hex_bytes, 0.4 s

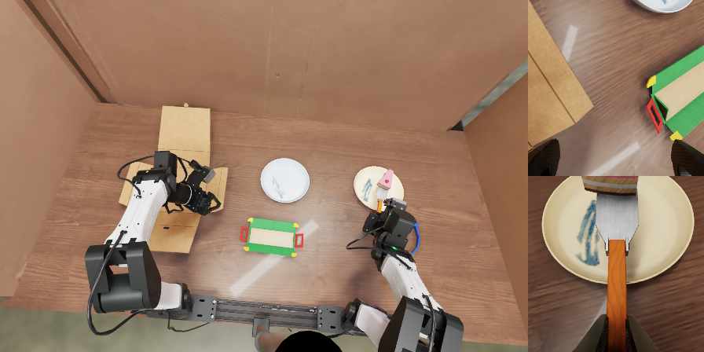R 399 843 271, 28 68 68, 92 0 -38, 11. L -151 789 299, 57 81 14, 73 -42 -54, 66. Camera 932, 2 90 44, 100 -2 0

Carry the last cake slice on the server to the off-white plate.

7F680280D7FA7FD7EBFFF7797D078B7C38168FC476
